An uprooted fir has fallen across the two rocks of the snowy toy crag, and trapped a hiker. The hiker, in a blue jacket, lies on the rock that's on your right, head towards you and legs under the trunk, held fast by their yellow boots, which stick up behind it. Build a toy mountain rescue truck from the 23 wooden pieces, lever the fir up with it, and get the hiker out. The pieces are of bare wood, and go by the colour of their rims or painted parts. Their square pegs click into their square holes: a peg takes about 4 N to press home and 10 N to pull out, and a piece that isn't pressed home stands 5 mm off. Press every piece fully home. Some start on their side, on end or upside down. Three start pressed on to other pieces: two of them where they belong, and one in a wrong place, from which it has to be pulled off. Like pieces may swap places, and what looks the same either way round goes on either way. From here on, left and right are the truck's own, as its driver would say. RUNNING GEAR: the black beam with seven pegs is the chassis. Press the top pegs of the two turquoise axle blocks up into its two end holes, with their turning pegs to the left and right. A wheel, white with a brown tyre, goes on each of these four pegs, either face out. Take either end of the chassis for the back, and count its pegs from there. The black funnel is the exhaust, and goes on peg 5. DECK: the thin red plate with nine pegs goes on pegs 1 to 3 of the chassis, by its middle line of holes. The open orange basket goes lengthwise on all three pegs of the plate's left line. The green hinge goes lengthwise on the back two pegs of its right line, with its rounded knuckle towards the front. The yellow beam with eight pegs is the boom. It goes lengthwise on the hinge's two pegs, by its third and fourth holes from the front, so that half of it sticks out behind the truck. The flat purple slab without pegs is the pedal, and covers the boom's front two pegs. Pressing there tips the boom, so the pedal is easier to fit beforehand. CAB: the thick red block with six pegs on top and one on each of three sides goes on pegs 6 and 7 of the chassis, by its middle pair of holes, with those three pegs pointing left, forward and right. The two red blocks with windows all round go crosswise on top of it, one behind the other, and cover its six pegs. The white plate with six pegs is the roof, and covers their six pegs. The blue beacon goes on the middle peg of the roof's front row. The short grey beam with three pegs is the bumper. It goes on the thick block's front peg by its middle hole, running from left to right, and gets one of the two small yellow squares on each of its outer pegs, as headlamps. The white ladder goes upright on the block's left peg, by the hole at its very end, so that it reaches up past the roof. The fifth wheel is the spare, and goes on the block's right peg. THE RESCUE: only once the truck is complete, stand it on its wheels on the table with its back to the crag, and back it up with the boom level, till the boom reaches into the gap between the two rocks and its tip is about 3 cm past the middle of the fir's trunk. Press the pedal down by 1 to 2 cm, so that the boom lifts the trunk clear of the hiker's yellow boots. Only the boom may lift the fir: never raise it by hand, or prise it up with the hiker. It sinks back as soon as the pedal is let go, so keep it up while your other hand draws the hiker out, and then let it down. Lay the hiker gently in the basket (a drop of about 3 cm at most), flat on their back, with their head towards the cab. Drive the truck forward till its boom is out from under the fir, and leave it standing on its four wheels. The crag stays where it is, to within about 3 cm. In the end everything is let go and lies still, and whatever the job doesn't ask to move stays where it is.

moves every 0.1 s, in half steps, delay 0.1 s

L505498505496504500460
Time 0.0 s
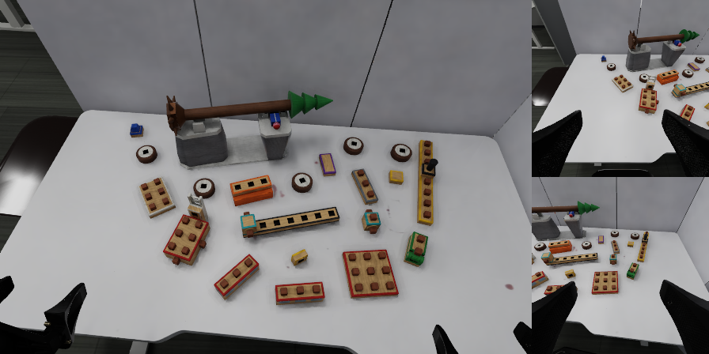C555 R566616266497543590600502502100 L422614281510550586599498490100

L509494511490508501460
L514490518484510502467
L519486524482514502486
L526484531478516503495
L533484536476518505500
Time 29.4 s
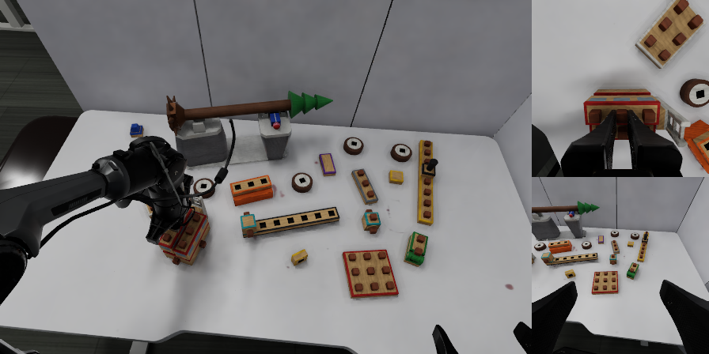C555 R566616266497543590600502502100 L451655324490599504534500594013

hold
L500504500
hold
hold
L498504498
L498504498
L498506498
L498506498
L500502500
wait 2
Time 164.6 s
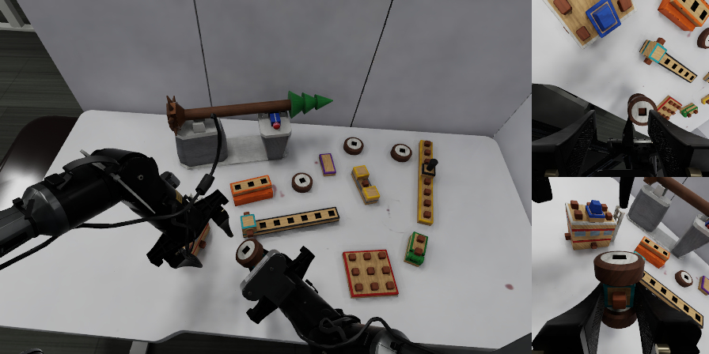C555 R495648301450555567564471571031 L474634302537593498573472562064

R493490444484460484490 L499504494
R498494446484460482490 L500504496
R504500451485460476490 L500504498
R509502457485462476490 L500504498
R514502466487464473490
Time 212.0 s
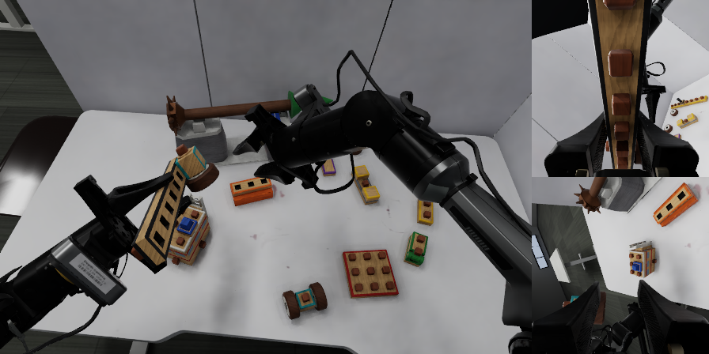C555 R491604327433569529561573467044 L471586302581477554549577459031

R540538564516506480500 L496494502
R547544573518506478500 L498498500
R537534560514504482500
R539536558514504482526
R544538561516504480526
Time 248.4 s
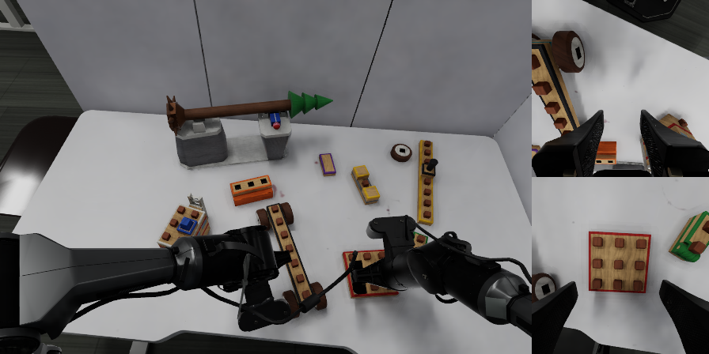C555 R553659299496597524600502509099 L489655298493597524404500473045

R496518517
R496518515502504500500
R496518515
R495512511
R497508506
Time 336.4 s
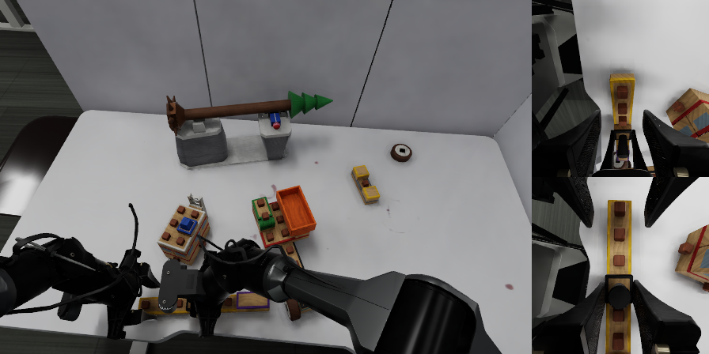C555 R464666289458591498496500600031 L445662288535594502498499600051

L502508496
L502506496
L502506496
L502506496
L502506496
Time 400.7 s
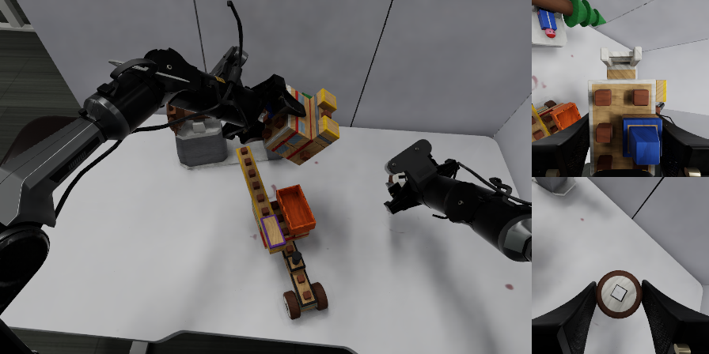C555 R567639341493570571580462546051 L508602346579558521560420496063

R467454443526480481490
R465450444528478481490
R475456459524482485490
R471454461528480483490
R465448458532476482490
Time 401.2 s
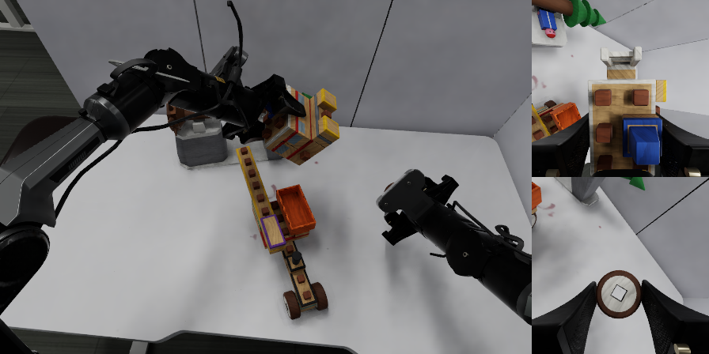C555 R559632328489560579567445550051 L508602346579558521560420496063

R475456473524482485490
R471450475527480487490
R464444472533478486490
R454436467538474483490
R452434467540472483490
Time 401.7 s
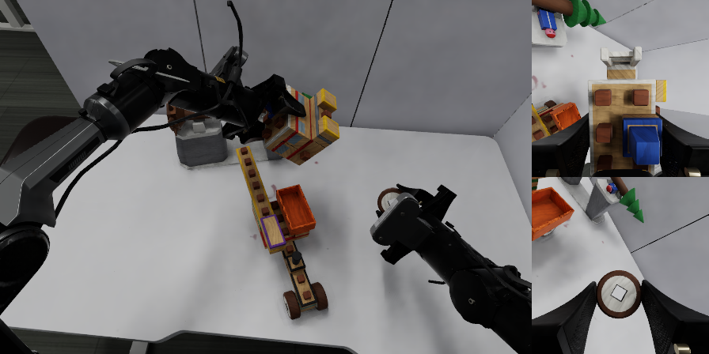C555 R551624320480546587552430549051 L508602346579558521560420496063

R452434469540472481490
R453436473541474485490
R449438478542474483490
R446440482542474483490
R441442491544476483490
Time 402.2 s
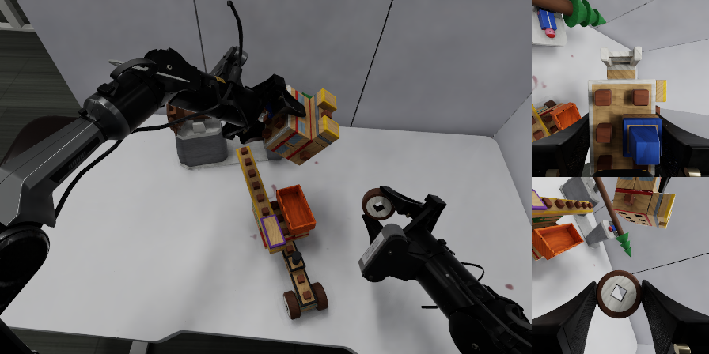C555 R542616314468528591535415539051 L508602346579558521560420496063

R436446500545476485490
R427454511543476485490
R420468522541478485490
R440476519531484488490
R440474521529484492490
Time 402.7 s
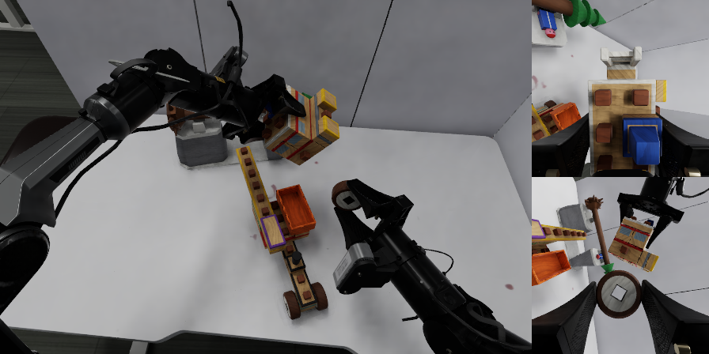C555 R528610314454509589519404520051 L508602346579558521560420496063

R438476521528484495490
R436480522528486495490
R452480516524488495490
R468482522518492498490
R479482529512494501490
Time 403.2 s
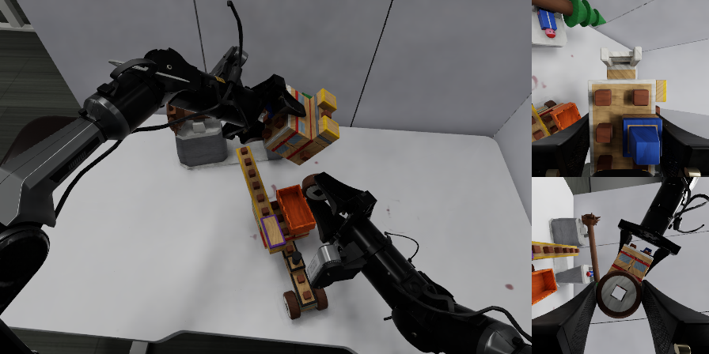C555 R517609317446499584512401507051 L508602346579558521560420496063

R484484532510496501490
R489484529508498503490
R491486527506498503490
R493486525506498503490
R493486527506498503490
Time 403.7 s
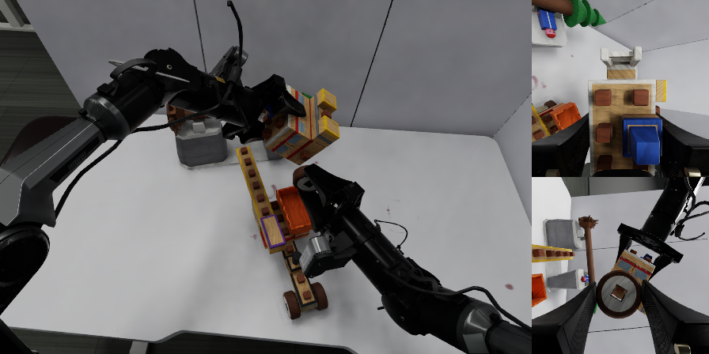C555 R514609321444497583510401503051 L508602346579558521560420496063

R493486525506498503490
R496486521506500503490
R498486516504500504490
R499486512
R501486512
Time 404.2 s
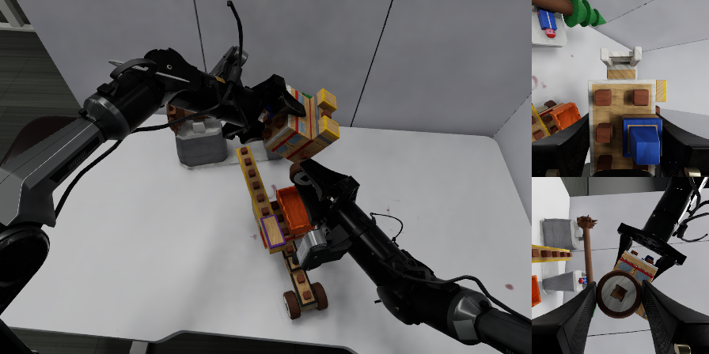C555 R513608324443496582510401502051 L508602346579558521560420496063

R501488510
R501488510
R499490508
R498492504
R500496502
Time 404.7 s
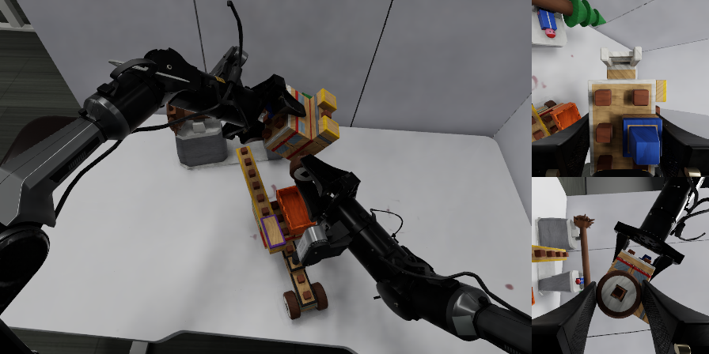C555 R513607325443494582511401500051 L508602346579558521560420496063

hold
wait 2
R498500504
R499500510
R499500510
R501502506
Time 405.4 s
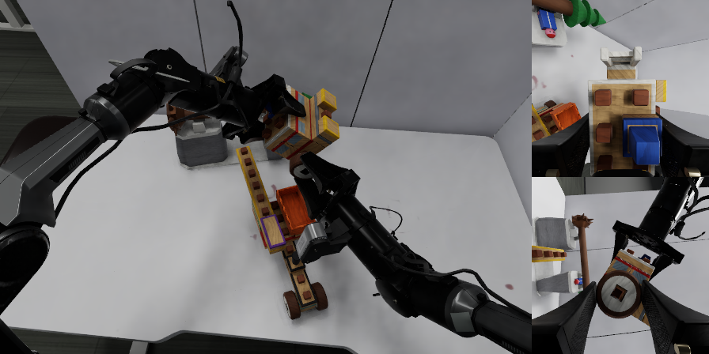C555 R513607326443494582512401500051 L508602346579558521560420496063

hold
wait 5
R500502502
R500500504
R500500504
hold
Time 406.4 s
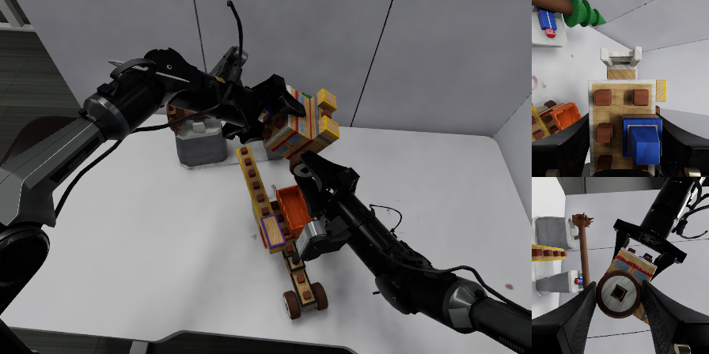C555 R513607327443494582511401500051 L508602346579558521560420496063

R500500504
hold
hold
hold
R498498502
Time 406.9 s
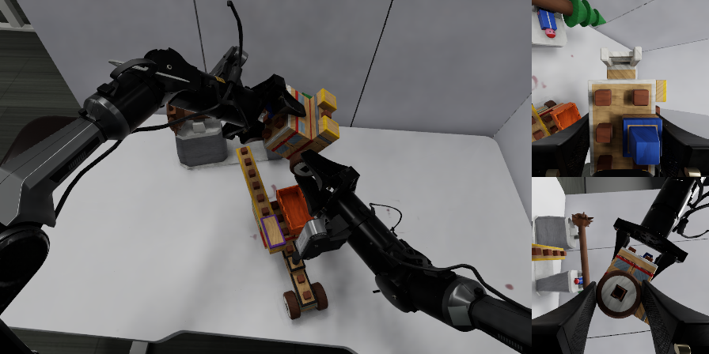C555 R513607328443494582511401500051 L508602346579558521560420496063

R500498504
hold
R500502502
R500502504
R500502504
R500500504
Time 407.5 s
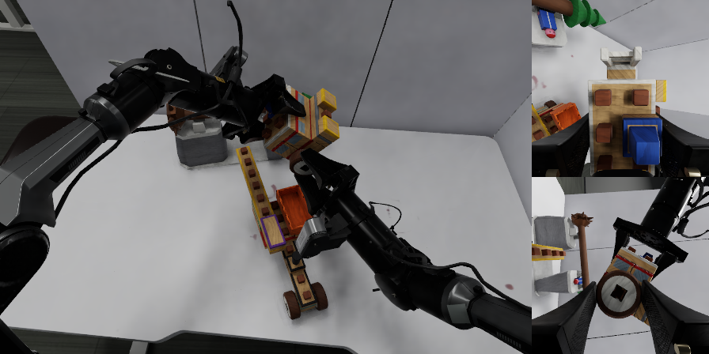C555 R513607328443494582512401500051 L508602346579558521560420496063

R500500504
hold
hold
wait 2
R501500508
R502500514 L498500502
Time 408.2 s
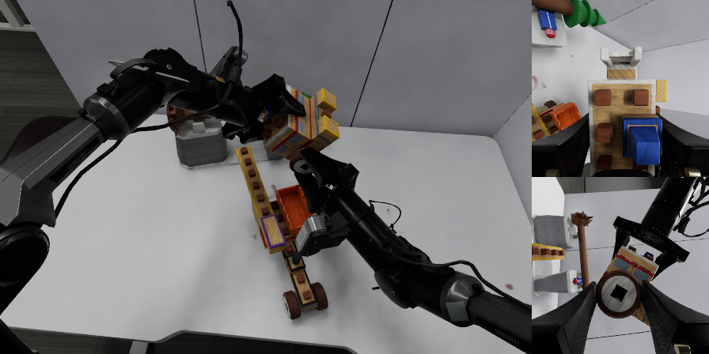C555 R513607329443494582512401500051 L508602346579558521560420496063

R506500519498502500490 L505506475494508503490
R513502523498504500490 L512512446489518505490
R516504520496506500490 L514516434485522506490
R518504520496508500490 L515520424483526506490
R518504518496508502490 L516518430485524506490
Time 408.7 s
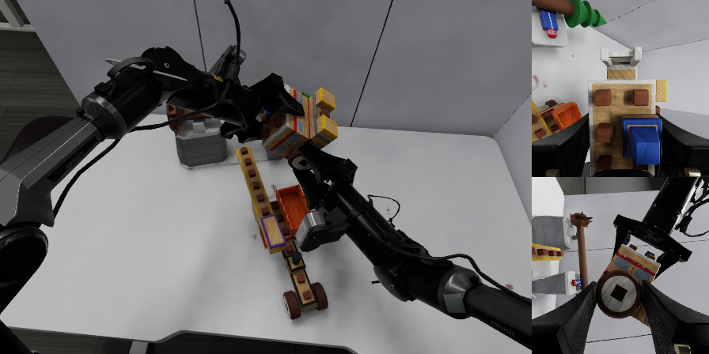C555 R513607330442493581511401500051 L507602346579558521560420496063

R518504518496508500490 L516518432485524506490
R518504518496508500490 L516518432485524506490
R518504518496508500490 L516518432485524506490
R516504512498508500490 L512514450489518505490
R511504509498506500490 L510512465492514503490
R509502505 L509508475494510503490
R506502501500504500490 L508508483496506502490
R506502499 L507506489498504502490
R504502500 L505506493
R504502498500502500490 L504504500500502500490
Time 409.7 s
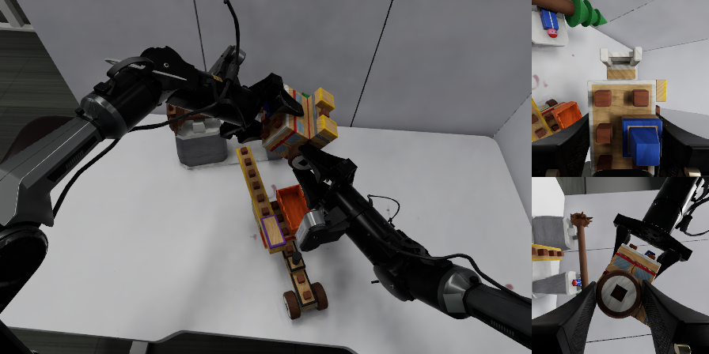C555 R513607331442494581511401500051 L507602346579558521560420496063

R502502496 L502502504500500500490
R501502494 L503502510502498500490
R501502492500500500490 L502502514
R501502494 L501502512
R501502494 L501502510
R499502492 L501504510
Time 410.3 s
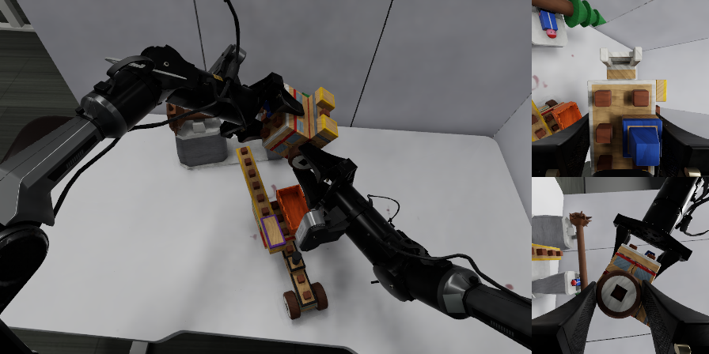C555 R513607331442493581512401500051 L507601346579558520560420496063

R499502492 L501504510
R499502494 L501504510
R499502494 L501504510
R499502494 L499502510
R497502494 L499502510
R498500496 L497500510
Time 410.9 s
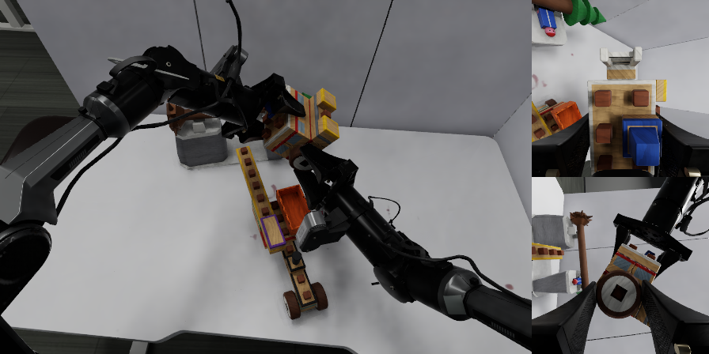C555 R513607330443494582512401501051 L508602346579559519560420496063

L495500511
L497498508
L499498506
L499500506
L499498506
L499500506
L499500506
L498498504
L498498504
L498500504
L498500504
L498500504
L498498504
R500500500500500500515 L498500504
R500500500500500500515
R500500500500500500512
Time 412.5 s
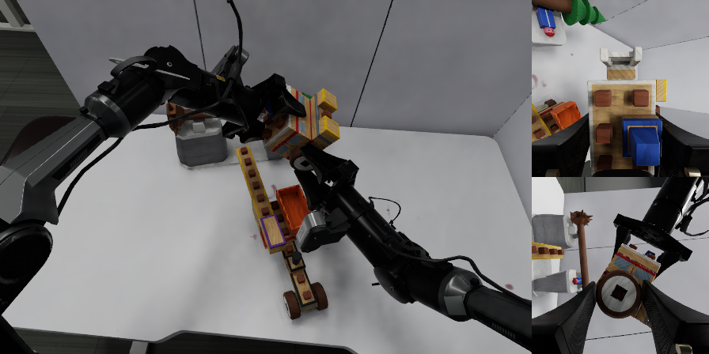C555 R513607330443494582512401501059 L508602347579558521560420495063

L501504492
L504506483494504501490
L504506483496504500490
R508500483 L504506483494504501490
R514500462 L504506483494506503490
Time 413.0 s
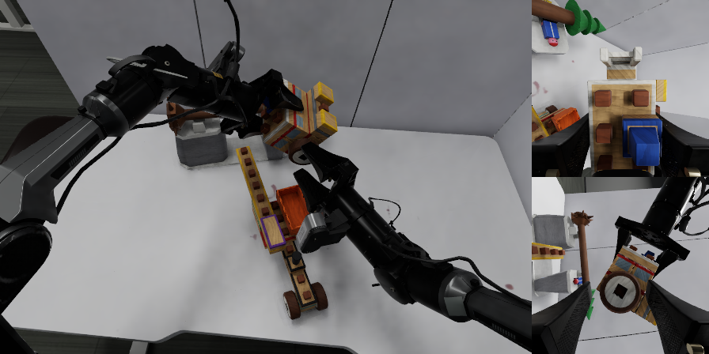C555 R514608329443494582512401501065 L507602348578558523560420495063

R537506459498508498500 L504504485494506501490
R559510467494516499500 L505500491
R574512499492524499500 L504498498
R584514530488530497500 L504498500
R586516546487532495500 L504496500
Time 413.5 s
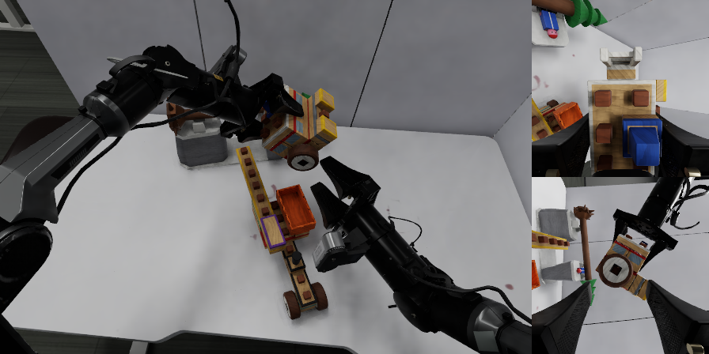C555 R522608323448495586511401501065 L507602346578559520561421495063

R586518548485532496500 L509500491502502502490
R586514548486530498500 L512502482502506504490
R586510548488530499500 L515504476505510507490
R586516544484530498500 L515508470507512509490
R587522540482530498500 L514510466510516513490
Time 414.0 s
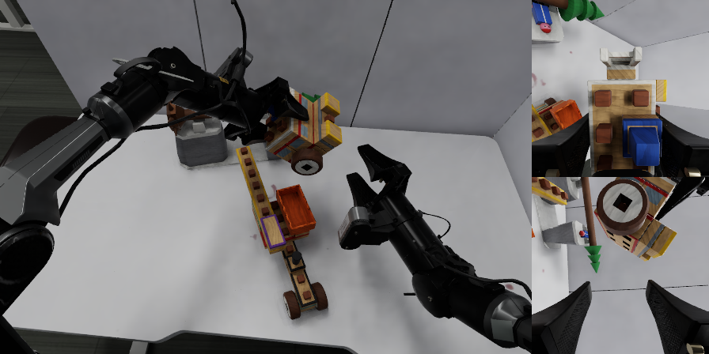C555 R540611333469505595508401508065 L510603343578560517562422492063

R579524535480528498500 L512510466512516513490
R580530529476526501500 L513512456514520516490
R582538527472526501500 L516514448516524518490
R565534519476522501500 L512510452514522516490
R562540513472522503500 L512512446516526518490
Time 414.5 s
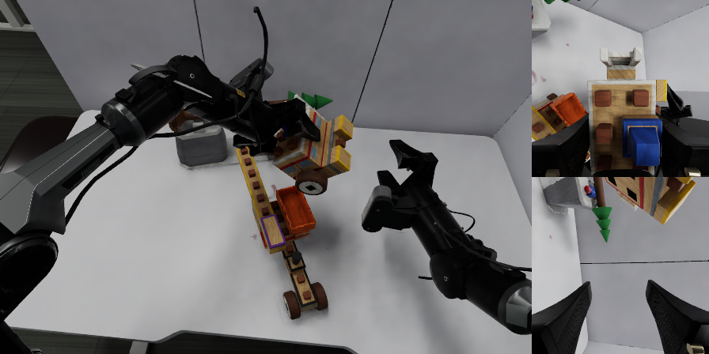C555 R555617338486520597509403522065 L514606335574567511567429478063

R566548510466522504500 L511514440521528522490
R569556502459522507500 L510516432523532523490
R564562496455522507500 L508518429525534525490
R551564486453518510500 L504518431525534525490
R542562481453516514500 L502518435525534525490
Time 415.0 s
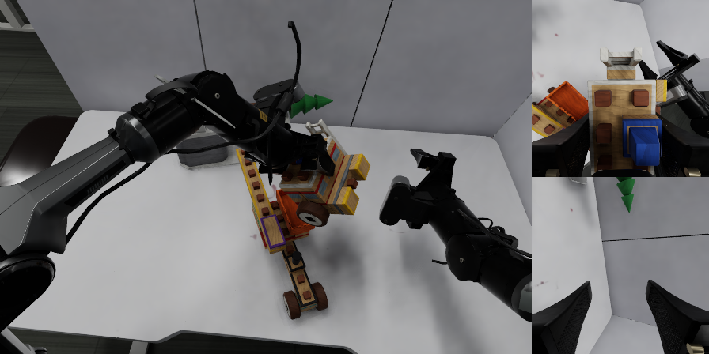C555 R566625338497541591515410541065 L518609323566575505569441457063

R529560474454512516500 L499518438525534523490
R521556469454510518500 L497518440525534523490
R510552463454508522500 L493518442527534523490
R503550459454506524500 L492518447527534525490
R491542457455500526500 L490520449527534525490
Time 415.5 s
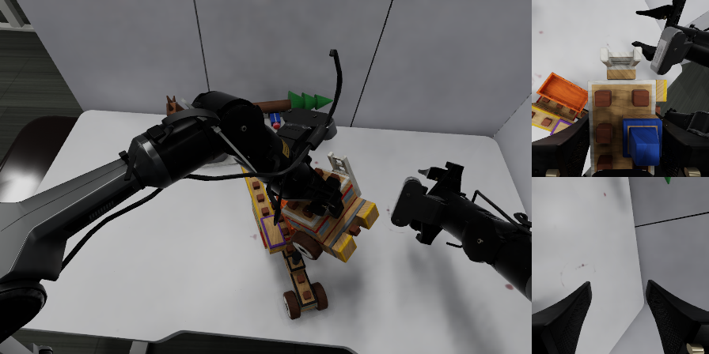C555 R571636331497569573528431567065 L520612309554584502562462431063

R482536454455498526500 L488522451527534525490
R474530451457496527500 L488524453527534523490
R470524449457494529500 L487526455527534525490
R466516448460492533500 L487534459525534525490
R459508446460490533500 L485542461525534527490
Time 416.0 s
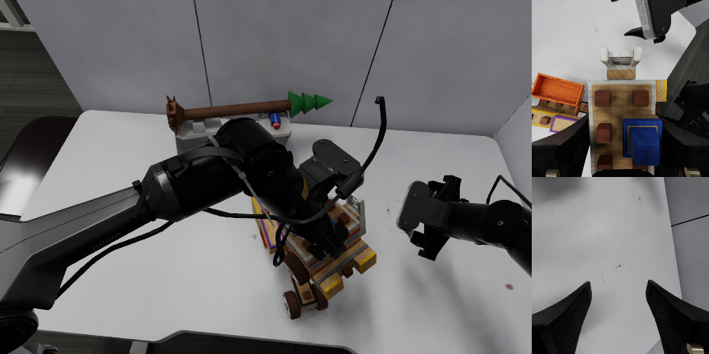C555 R568640322484583553535455582065 L520616299543590503548480415063

R458498449464488533500 L486562467521532528490
R458494453468488532500 L487578471518528530490
R467494464475490527500 L488574483513522527490
R472492471481490522500 L488572497510514519490
R477492477484492518500 L489564509507508511490
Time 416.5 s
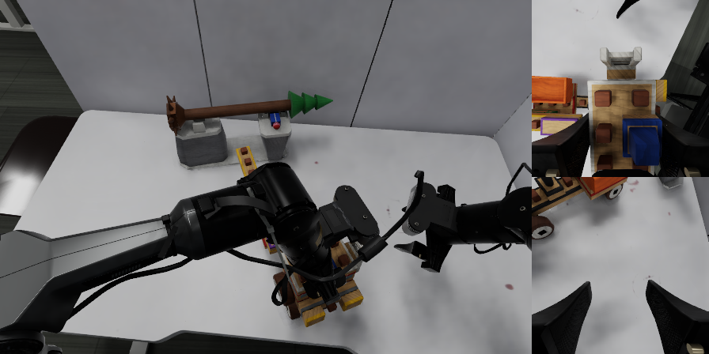C555 R561638313465587535536478591065 L518627291528596505533495406063

R480492480486492516500 L490558515507506507490
R482494482488494516500 L492550517507506507490
R484494486489494513500 L492544517507504507490
R487496489491496511500 L490536517507502505490
R489498493493496509500 L490532515507502505490
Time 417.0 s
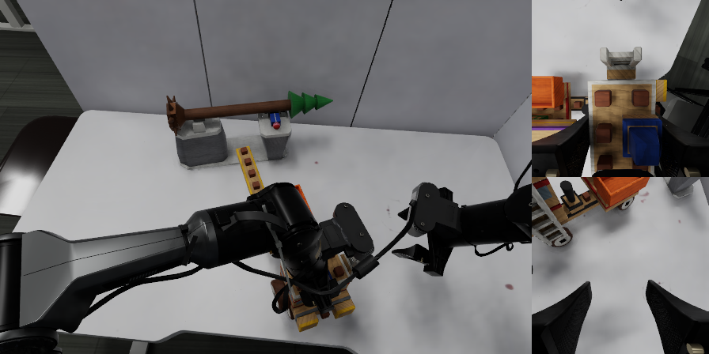C555 R558637310458586528534486593065 L518636291526597505529497404063

R494500497495498507500 L490530515507502505490
R496500498495498505500 L490532515505502505490
R496500498495500505500 L490532515505502505490
R496500498495500505500 L489530513504502504490
R496502498496500504500 L489524513504502504490
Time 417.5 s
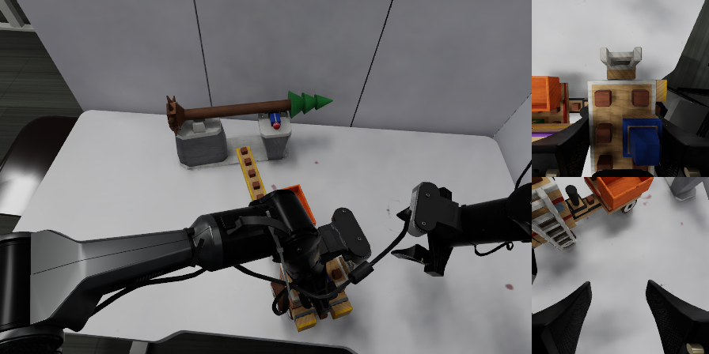C555 R558636310456586527533488594065 L518639291525597505529498404063

L489518511504502504490
L491514511505502505490
L491512509505500505490
L489512511505500505490
L489510511
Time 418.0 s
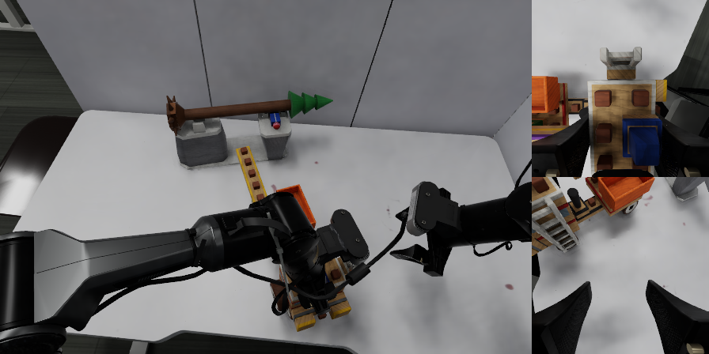C555 R557637310455585526533490594065 L518641292525597506529498404063

L491510509
L493508505
L496506502
hold
hold
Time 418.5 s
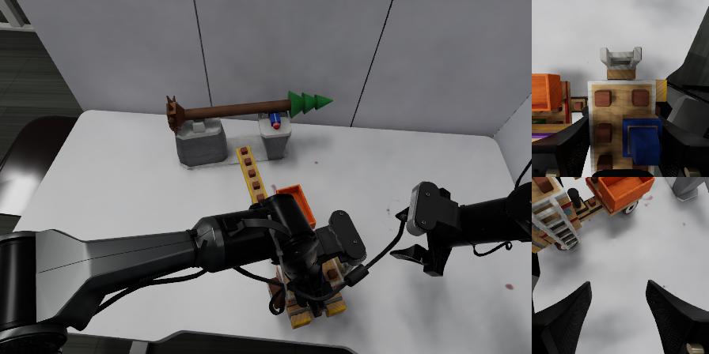C555 R557637310455585526533490594065 L517642293523597507528501404063

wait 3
L498506500
L498512502
L498510502
L498506504
L500504502
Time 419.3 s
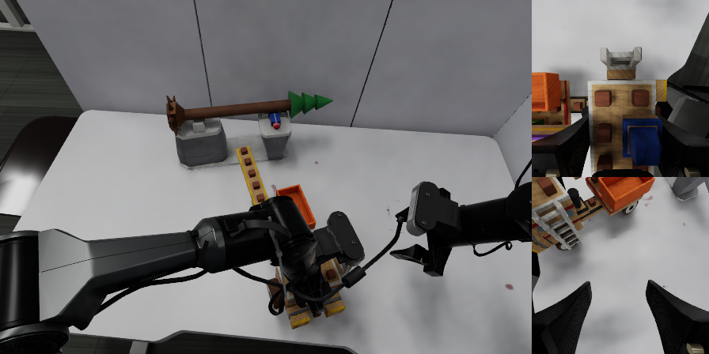C555 R557637310455585526533490594065 L516644293523597507529500404063

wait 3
L500502500
hold
L500502500
L500502500
L500502500
hold
L500502500
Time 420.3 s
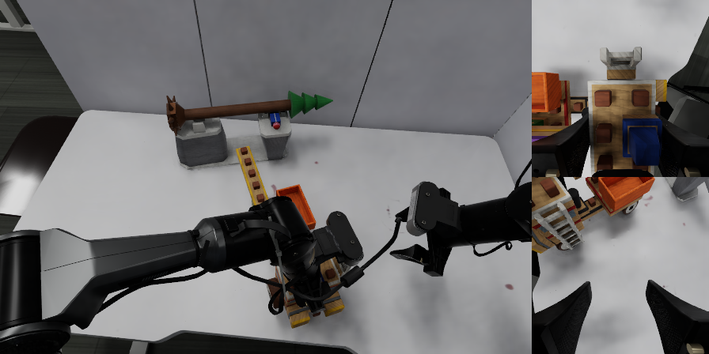C555 R557637310455585526533490594065 L516644293523597508528501404063

L500502500
hold
L500504500
hold
hold
L500504500
L500504500
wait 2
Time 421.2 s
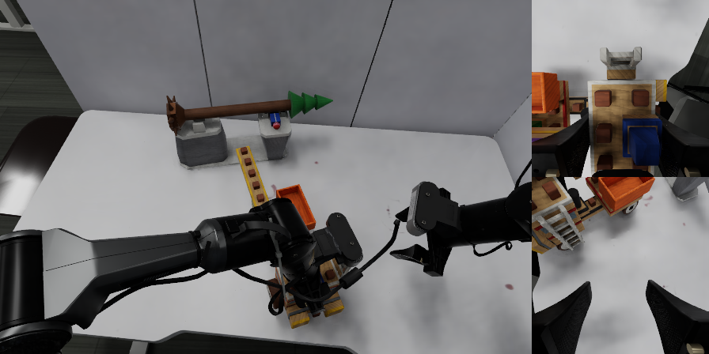C555 R557637310455585526533490594065 L516645293523597508528501404063

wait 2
L500506500
L500514500
L490528497497500506490
L479540492494500515490
L464560484491500523490
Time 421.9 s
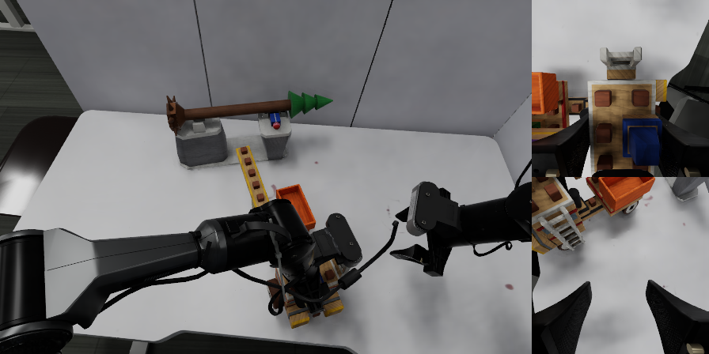C555 R557637310455585526533490594065 L516646294524597508528501404063

L451576478488500532490
L451576478488500532490
L453570479487500528490
L453564479489500527490
L453564479489500527490
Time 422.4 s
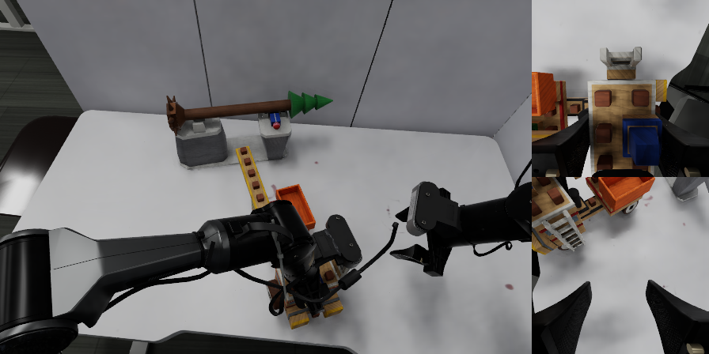C555 R557637310455585526533490594065 L516647294523597507528500404063

L453564479489500527490
L470540487492500517490
L489518493497500506490
L497506494498500502490
L502496498502500498490
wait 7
R500496514500504502475 L498500504
R501492526500510502475 L499500508
